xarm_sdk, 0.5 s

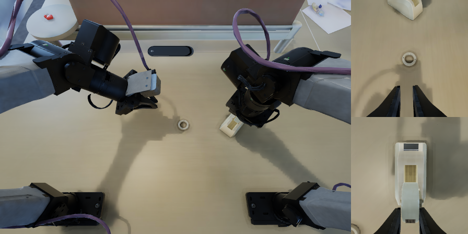R 253 -203 118, 18 -17 -97, -66 -75 1, 18. L 265 63 166, 0 -71 -70, -100 -1 1, 12. Camera 56 1 559, 39 0 -92, 0 -100 0
right.set_servo_cartesian([253.2, -203.4, 118.3, 179.3, -14.6, -41.0])
right.set_gripper_position(168)
left.set_servo_cartesian([264.8, 62.9, 166.0, 179.4, -45.2, -89.0])
left.set_gripper_position(117)

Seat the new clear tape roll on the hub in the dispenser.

right.set_servo_cartesian([253.2, -203.5, 117.8, 179.0, -14.7, -41.0])
right.set_gripper_position(116)
left.set_gripper_position(107)
